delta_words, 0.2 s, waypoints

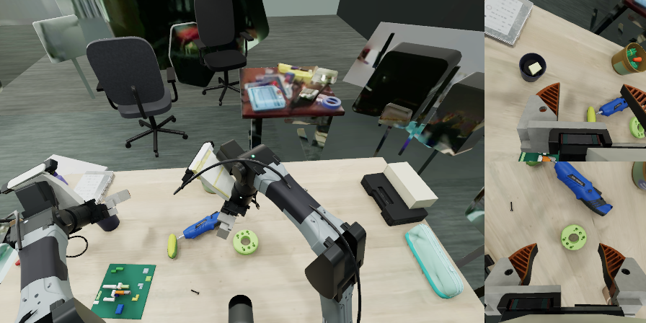R -38 619 388, -27 96 8, 30 0 95, 108. L -411 600 411, 7 66 75, 92 -34 21, 108. Camera 831, -1 71 70, 100 1 0

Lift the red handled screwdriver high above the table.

L left 50 up 8 away 8 tipnear 2 ccw 5 tipleft 4
